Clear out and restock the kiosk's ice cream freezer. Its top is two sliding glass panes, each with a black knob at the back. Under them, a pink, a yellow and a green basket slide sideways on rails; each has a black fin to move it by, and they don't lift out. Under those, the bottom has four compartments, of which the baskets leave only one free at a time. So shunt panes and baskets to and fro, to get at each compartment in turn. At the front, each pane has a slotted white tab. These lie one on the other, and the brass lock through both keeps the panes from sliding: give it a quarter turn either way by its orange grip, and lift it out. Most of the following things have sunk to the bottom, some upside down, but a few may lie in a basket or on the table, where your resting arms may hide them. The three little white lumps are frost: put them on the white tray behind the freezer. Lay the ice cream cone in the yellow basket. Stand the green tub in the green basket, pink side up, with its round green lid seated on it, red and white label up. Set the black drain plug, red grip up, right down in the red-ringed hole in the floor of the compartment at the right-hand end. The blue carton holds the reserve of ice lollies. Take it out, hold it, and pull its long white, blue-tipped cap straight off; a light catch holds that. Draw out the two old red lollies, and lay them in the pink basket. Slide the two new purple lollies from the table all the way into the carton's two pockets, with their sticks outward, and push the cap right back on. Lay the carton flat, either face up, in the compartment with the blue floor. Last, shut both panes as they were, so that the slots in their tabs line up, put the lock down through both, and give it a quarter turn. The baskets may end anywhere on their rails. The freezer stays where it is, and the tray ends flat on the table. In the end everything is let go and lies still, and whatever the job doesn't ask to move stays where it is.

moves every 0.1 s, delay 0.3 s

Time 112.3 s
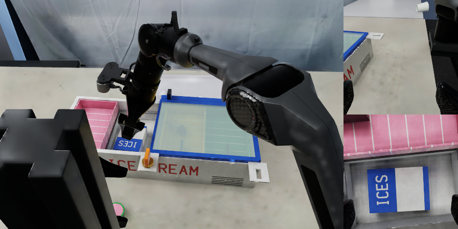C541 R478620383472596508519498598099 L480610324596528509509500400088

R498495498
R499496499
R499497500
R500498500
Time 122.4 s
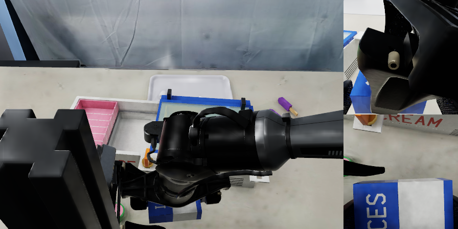C541 R501613325496595532600502507088 L495616323596528507508498400088

L502498504
L502498504
L501499504
L500500502
hold
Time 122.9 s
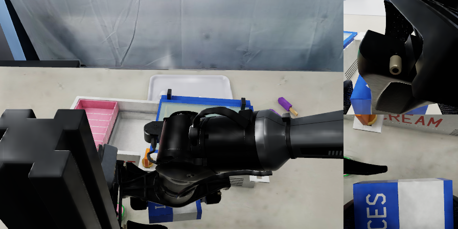C541 R501613325496595532600502507088 L496616324596528508508499400088

hold
hold
hold
hold
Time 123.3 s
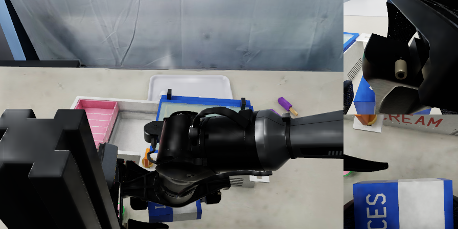C541 R501613325496595532600502507088 L496616324596528509509500400088

L500500500500500500460
L500499500500500500460
L500500500500500500460
L500500500500500500460
